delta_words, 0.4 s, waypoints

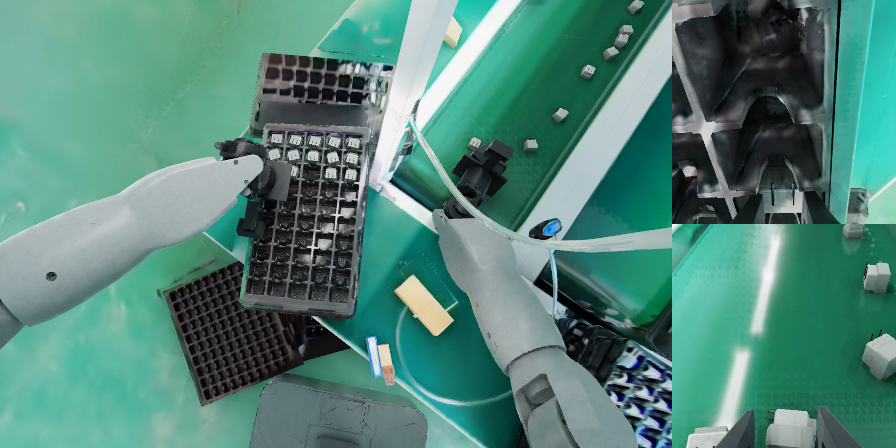R 342 911 362, 52 31 80, 84 2 -55, 29. L -132 802 250, 3 98 18, -98 0 17, 17. Camera 918, -1 98 21, 100 1 0

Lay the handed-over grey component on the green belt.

R left 38 up 10 near 16 tipnear 2 ccw 2 open 1 L right 3 up 32 away 3 tipaway 0 close 7
